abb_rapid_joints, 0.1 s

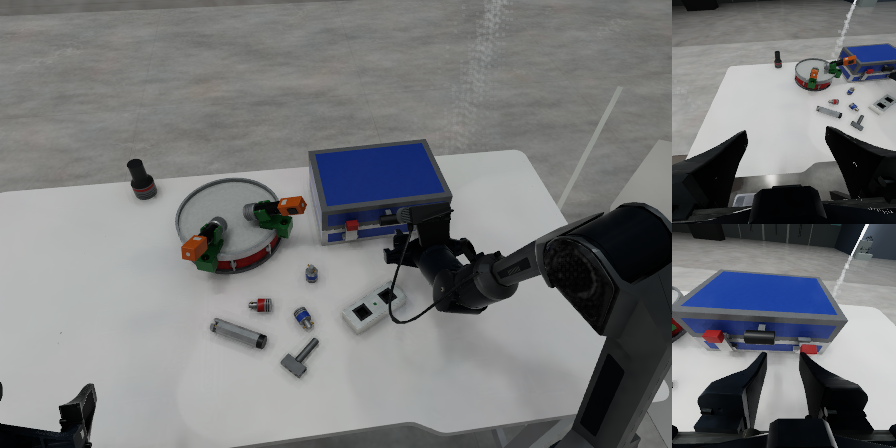R joints 24 107 -35 29 -41 -15, 408 -191 76, 87 7 -48, 8 -100 1, 39. L joints 0 0 -27 0 66 0, 98 303 223, 82 3 -57, 4 -100 0, 99. Camera -107 13 723, 65 -8 -76, -10 -99 2
T_ROB_R: MoveAbsJ [24.2,106.9,-35.2,28.8,-40.8,-14.6], vmax, fine, tool0;
T_ROB_R: g_MoveTo 39.0;
T_ROB_L: MoveAbsJ [-0.1,-0.5,-27.0,0.0,65.8,-0.1], vmax, fine, tool0;
T_ROB_L: g_MoveTo 99.4;

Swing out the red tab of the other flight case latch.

T_ROB_R: MoveAbsJ [31.5,105.9,-40.5,44.1,-36.2,-25.3], vmax, fine, tool0;
T_ROB_R: g_MoveTo 39.5;
